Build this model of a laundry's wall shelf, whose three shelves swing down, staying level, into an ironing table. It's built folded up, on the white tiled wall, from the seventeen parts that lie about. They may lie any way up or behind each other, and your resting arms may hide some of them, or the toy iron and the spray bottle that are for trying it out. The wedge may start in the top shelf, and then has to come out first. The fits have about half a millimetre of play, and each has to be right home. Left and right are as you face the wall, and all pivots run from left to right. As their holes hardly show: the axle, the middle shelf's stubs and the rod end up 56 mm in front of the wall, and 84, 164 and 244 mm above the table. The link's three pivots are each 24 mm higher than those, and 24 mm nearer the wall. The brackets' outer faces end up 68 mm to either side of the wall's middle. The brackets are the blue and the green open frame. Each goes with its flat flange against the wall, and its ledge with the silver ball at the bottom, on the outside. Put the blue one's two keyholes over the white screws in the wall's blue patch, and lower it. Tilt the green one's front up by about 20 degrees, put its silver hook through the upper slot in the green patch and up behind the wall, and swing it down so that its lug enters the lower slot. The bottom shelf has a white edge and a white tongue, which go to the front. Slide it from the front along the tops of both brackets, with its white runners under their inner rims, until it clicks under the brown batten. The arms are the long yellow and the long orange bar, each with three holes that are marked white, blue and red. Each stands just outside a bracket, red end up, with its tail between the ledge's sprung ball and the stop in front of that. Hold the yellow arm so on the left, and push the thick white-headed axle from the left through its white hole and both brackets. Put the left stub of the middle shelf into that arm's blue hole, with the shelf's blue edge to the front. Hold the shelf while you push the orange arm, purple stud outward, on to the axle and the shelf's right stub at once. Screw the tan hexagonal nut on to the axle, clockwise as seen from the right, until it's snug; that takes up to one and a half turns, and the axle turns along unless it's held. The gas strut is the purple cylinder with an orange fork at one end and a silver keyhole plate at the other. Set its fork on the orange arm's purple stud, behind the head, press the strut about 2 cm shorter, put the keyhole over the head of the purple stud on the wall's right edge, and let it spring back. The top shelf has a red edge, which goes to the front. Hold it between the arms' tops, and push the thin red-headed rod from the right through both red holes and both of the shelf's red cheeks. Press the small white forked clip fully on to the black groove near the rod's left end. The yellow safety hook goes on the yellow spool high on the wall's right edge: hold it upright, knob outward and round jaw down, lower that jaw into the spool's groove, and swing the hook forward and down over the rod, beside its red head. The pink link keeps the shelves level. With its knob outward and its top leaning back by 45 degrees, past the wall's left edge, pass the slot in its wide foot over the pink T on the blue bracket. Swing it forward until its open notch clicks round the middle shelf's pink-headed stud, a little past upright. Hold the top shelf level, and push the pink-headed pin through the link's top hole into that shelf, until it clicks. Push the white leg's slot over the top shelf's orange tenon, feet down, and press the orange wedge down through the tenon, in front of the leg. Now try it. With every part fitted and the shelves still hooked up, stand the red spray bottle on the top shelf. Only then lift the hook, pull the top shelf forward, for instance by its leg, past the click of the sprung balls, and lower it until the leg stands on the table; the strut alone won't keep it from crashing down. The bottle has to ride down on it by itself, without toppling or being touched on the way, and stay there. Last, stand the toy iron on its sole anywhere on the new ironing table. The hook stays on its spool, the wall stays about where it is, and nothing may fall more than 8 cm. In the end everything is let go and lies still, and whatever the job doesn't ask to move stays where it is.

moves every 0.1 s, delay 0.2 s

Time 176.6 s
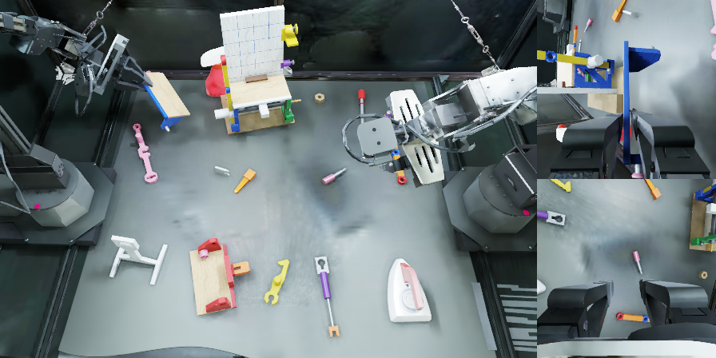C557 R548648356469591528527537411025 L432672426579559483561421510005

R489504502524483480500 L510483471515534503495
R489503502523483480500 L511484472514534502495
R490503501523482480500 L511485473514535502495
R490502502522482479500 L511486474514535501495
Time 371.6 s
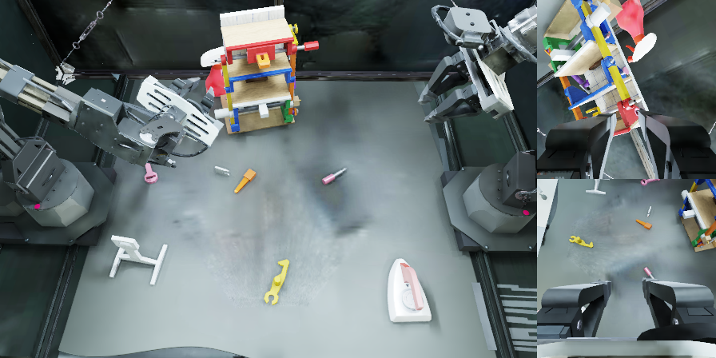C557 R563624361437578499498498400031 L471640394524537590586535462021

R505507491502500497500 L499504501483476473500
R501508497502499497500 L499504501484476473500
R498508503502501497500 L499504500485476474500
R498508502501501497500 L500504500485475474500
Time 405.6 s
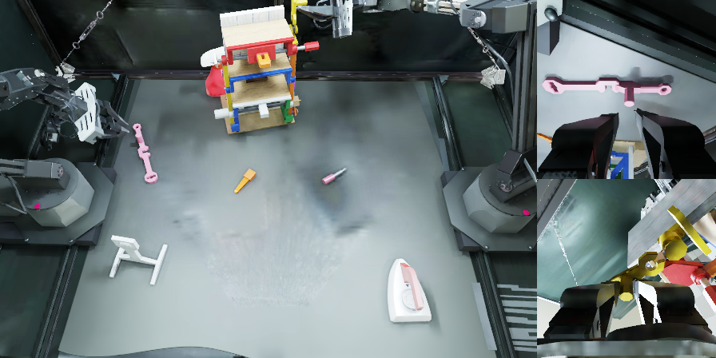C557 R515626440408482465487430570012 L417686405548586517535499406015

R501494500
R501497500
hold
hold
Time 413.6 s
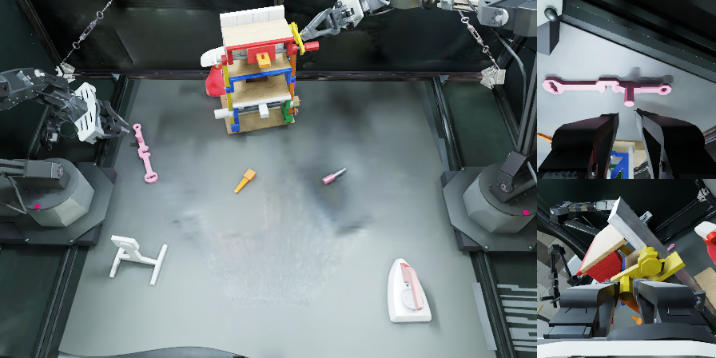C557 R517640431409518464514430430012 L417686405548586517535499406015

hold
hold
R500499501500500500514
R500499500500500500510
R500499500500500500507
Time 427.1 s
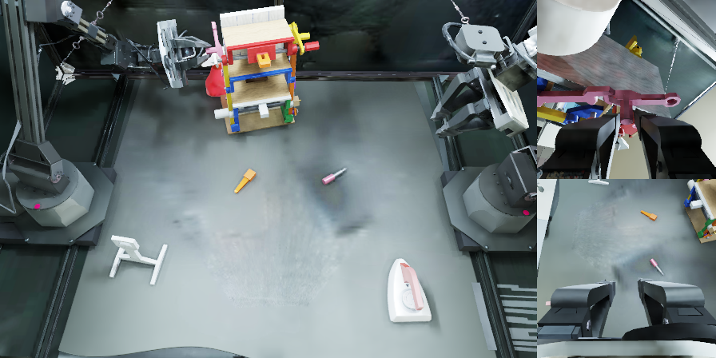C557 R566625356440580501497499400022 L469652434593471476512583446012

L502493486516499503490
L502494487515499503490
L501495489512499502490
L501496490511500502490
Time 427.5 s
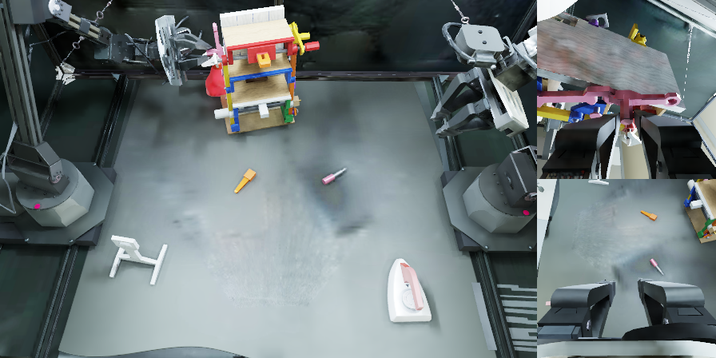C557 R566625356440580501497499400022 L470650429594479472509592462012

L501496490511500502490
L501496490511499502490
L501497492509499501490
L500498495506499501490
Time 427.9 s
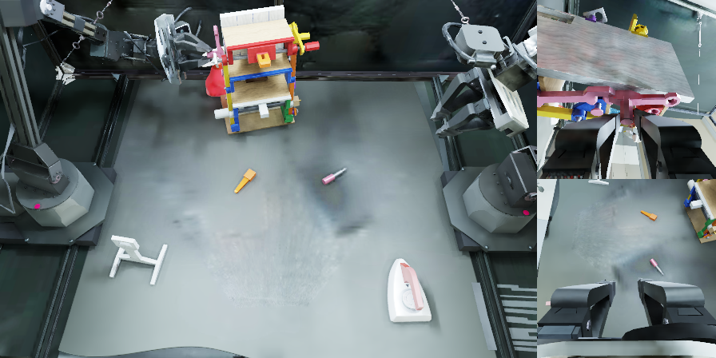C557 R566625356440580501497499400022 L471649426594485470506596473012

L500498497504499500490
L499499497
L499499498
L499498499
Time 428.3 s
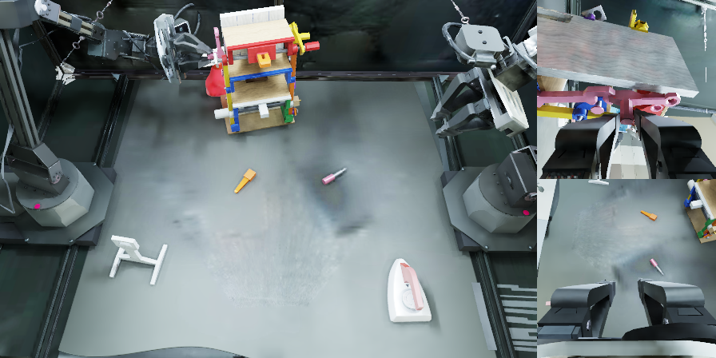C557 R566625356440580501497499400022 L471648425594488470505597478012

L499498499
hold
L500499497503500500490
L500498496504500501490
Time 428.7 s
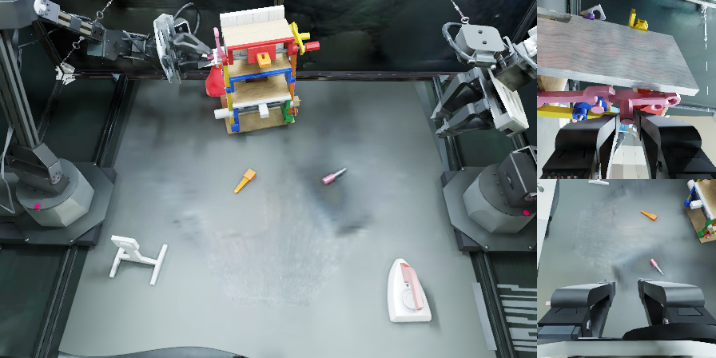C557 R566625356440580501497499400022 L471648425595488470506598479012

L501499495505500502490
L501498495506500501490
L501498495506500501490
L501498494506500501490
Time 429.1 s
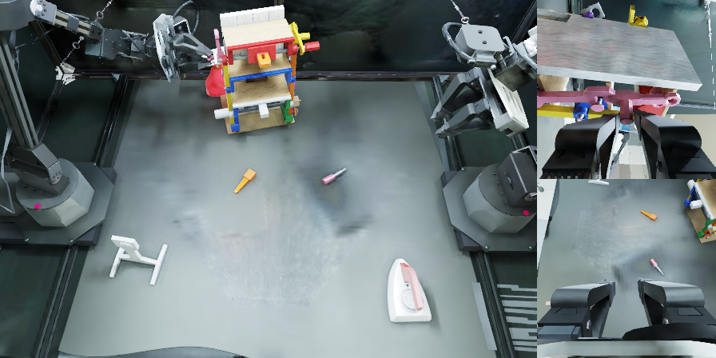C557 R566625356440580501497499400022 L471648423595491469504599485012

L501499494506500501490
L501499494506500501490
L501499494506500501490
L501499495506500501490
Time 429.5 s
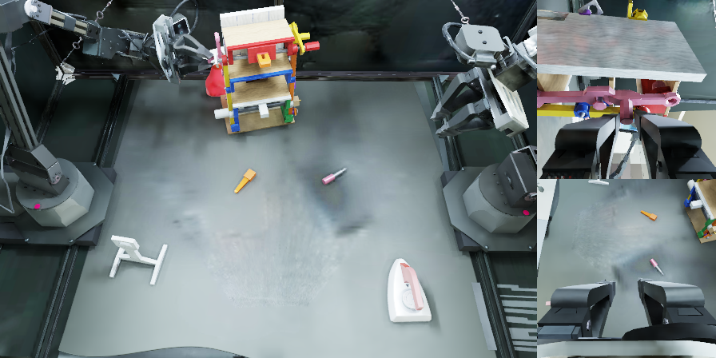C557 R566625356440580501497499400022 L472648421595495469503600492012

L501499494506500501490
L501499494506500501490
L502499494506500501490
L501499495506500502490
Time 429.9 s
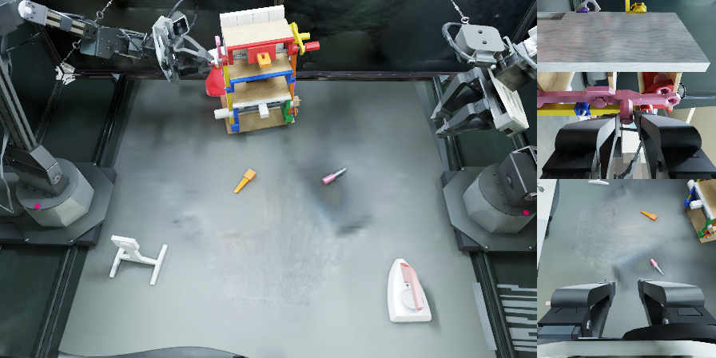C557 R566625356440580501497499400022 L472648419595498468502600500012

L501499497504500501490
hold
hold
hold
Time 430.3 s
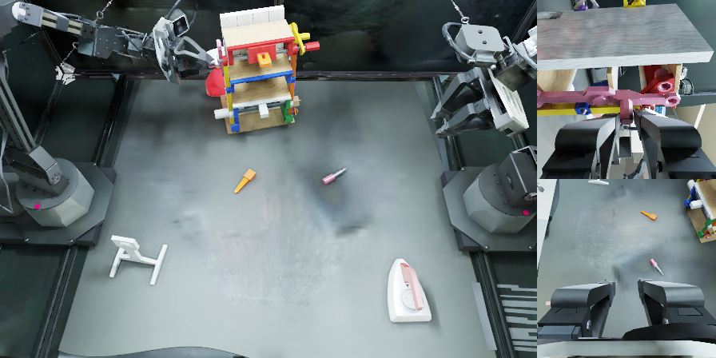C557 R566625356440580501497499400022 L472648417595502468500600505012

hold
hold
L500499500500500500514
L500500500500500500513
L500499500500500500510
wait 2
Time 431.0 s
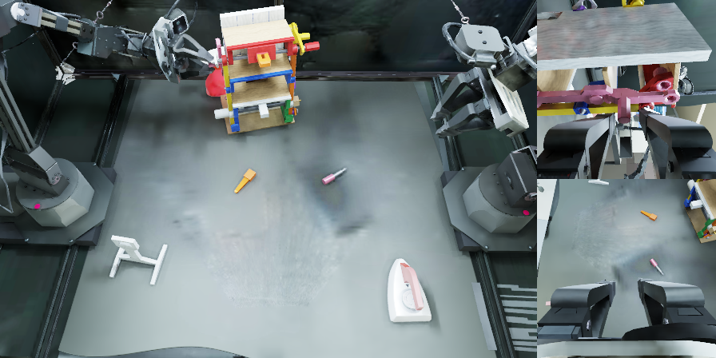C557 R566625356440580501497499400022 L472648417595502469500600506023

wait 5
L491500503500500500508
L482500505500500500508
L471499507502499501505
L465498505505499503500
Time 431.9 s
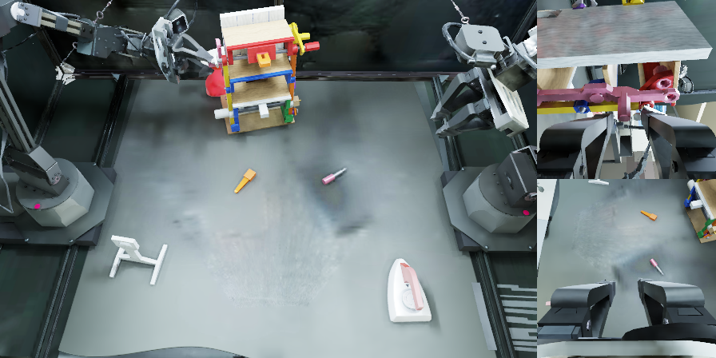C557 R566625356440580501497499400022 L471648417595502468500600506028

L478495480514499508500
L494493457521498513500
L516497441524499515500
L528502436524499515500
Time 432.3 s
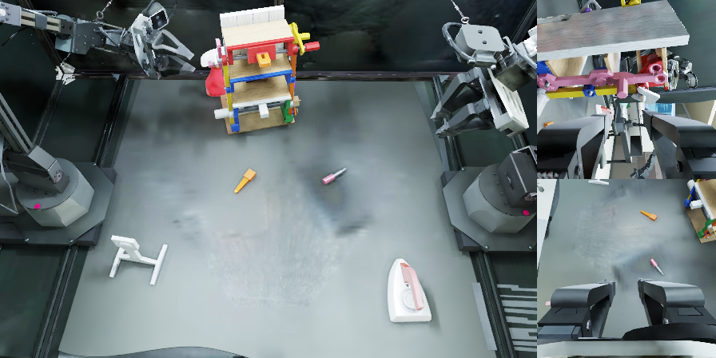C557 R566625356440580501497499400022 L462646415595511471494598516031

L536509440522498515500
L538513446522498515500
L540518455521497514500
L541521460521497513500
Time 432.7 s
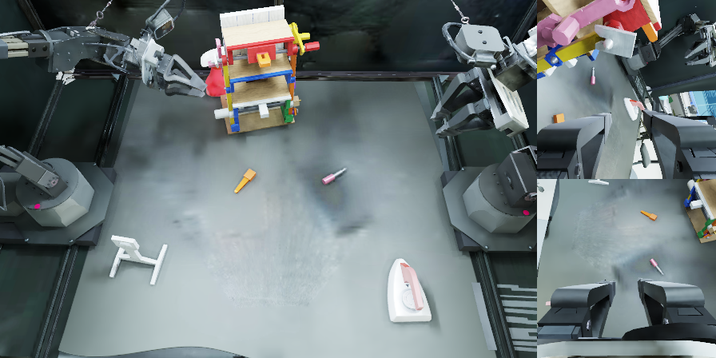C557 R566625356440580501497499400022 L471645393591535479477587545031

L542525467520497513500
L544525471521497512500
L539520482518498509500
L533515489516500506500
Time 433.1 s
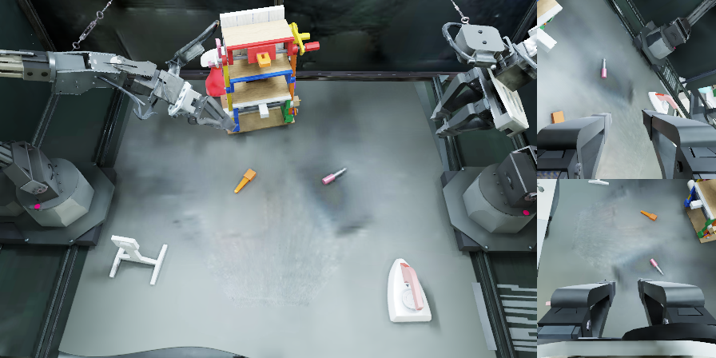C557 R566625356440580501497499400022 L485653377584553491462569562031

L525512496513500505500
L522509497512501503500
L520507497511503502500
L519506497510503502500
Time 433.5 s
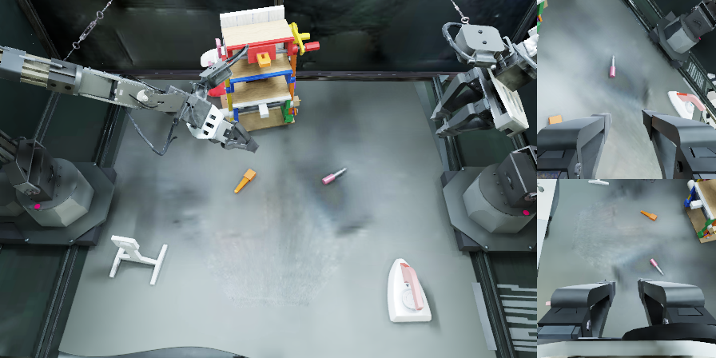C557 R566625356440580501497499400022 L494660372578562502454556568031

L519507497509502502500
L519508496509503502500
L521509495511504502500
L522510495510503503500
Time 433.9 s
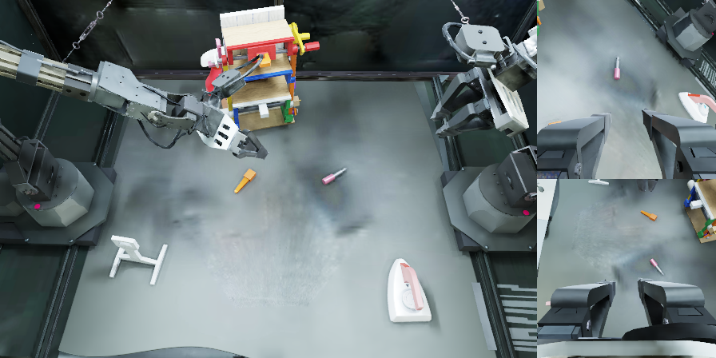C557 R566625356440580501497499400022 L498663371575565507451549572031

L528517494513503505500
L534523494515503507500
L544534497519503509500
L550542501521502511500
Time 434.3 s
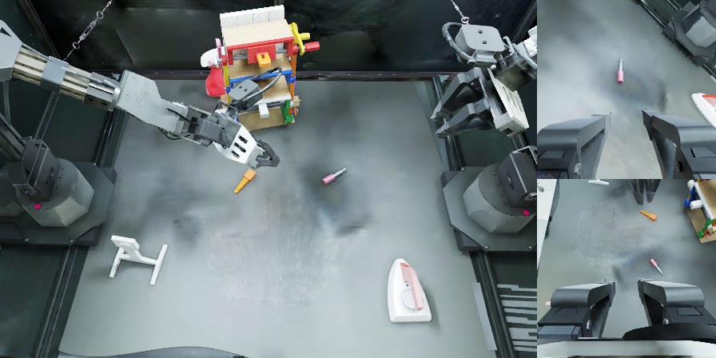C557 R566625356440580501497499400022 L505669370572568515448538576031

L547542506519501510500
L541537509517501508500
L533529511513500506500
L527524511511500505500
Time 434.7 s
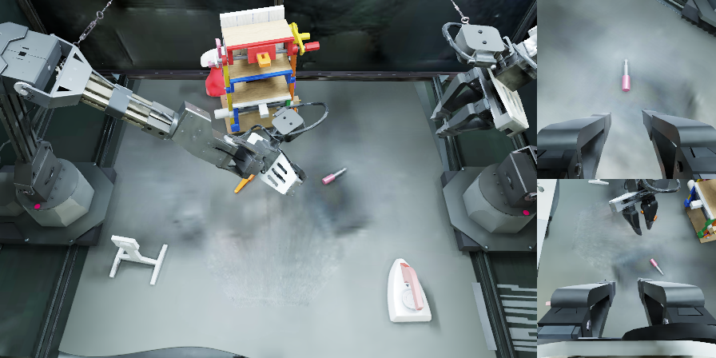C557 R566625356440580501497499400022 L519683371562572530445513583031

L522517509507501502500
L519513507503501500500
L514505504
L509500503
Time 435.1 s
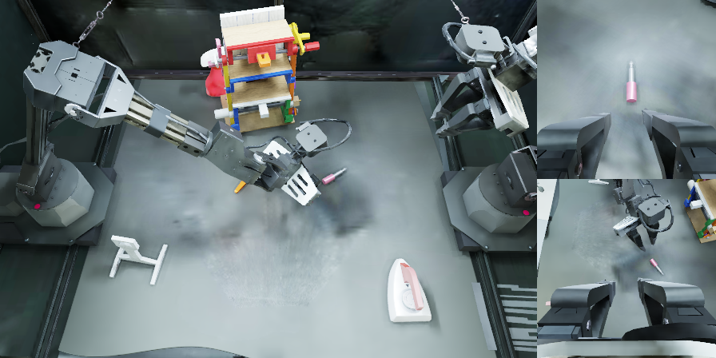C557 R566625356440580501497499400022 L526692375557572539444500583031

L506497503
L506497502
L506497502
L506497502
L504497502
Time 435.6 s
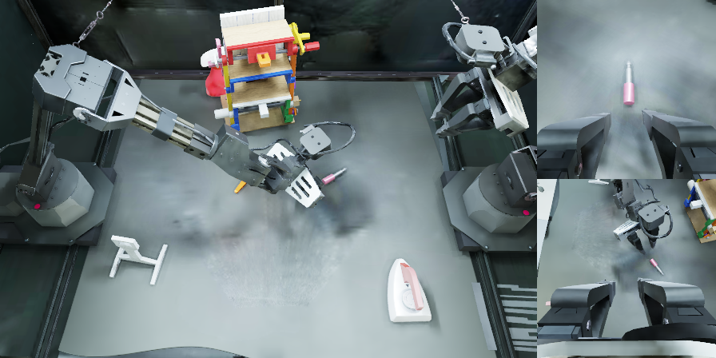C557 R566625356440580501497499400022 L528694375557572539444500583031

L502498501
hold
hold
hold
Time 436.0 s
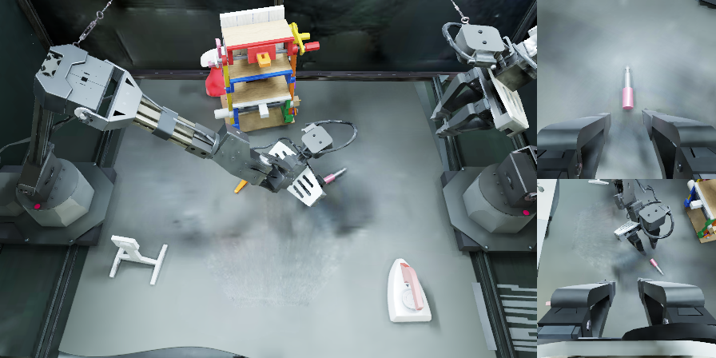C557 R566625356440580501497499400022 L529693376558571539445500583031

L506506503500501500509
L510511505500502500509
L508512507500502500505
L507510507
L507509505
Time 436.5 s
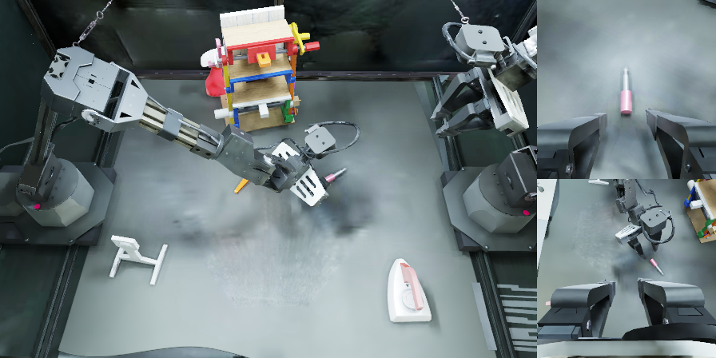C557 R566625356440580501497499400022 L531695377559571538446500584039

L506508504
L505506503
L505506503
L505505504
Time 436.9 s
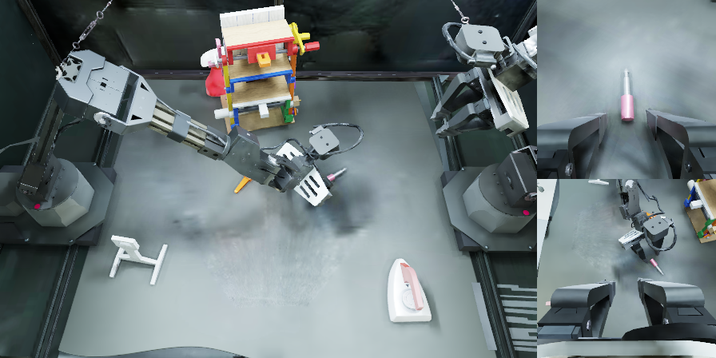C557 R566625356440580501497499400022 L533699378559571538447500585039

L505505503
L504504502
L502502502
hold
